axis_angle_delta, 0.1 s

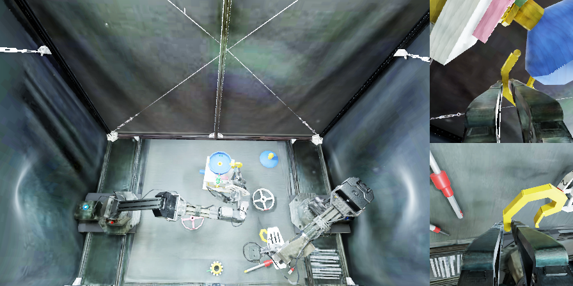R -141 -241 128, 26 -8 -96, 95 18 24, 8. L 168 -91 190, 99 6 -9, 3 61 79, 7. Camera -230 48 1236, 46 -3 -89, 0 -100 3

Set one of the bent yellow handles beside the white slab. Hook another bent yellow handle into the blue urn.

right position: 0.0 0.0 0.0; rotation: -0.24 0.02 0.97 0.1; gripper: 0.0
left position: 0.1 0.1 -0.7; rotation: 0.96 -0.27 0.01 3.6; gripper: 0.0
